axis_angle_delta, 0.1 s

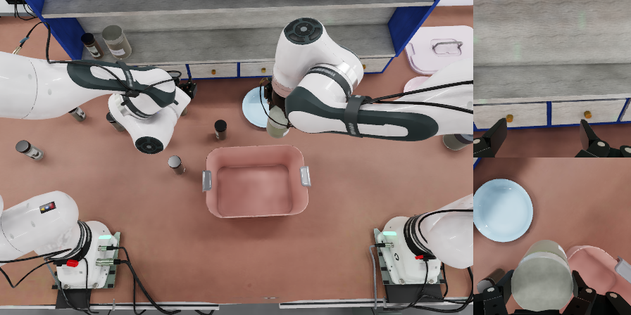R 331 -105 262, 4 -2 -100, -77 -64 -2, 71. L 514 223 198, 89 -7 -44, -7 -100 2, 86. Camera -88 27 1045, 35 0 -94, -1 -100 -1

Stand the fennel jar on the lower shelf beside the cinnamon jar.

right position: 2.4 0.6 -0.7; rotation: 0.16 0.21 -0.97 9.6; gripper: 3.1
left position: -1.4 -4.1 -0.5; rotation: 0.39 0.18 -0.90 2.8
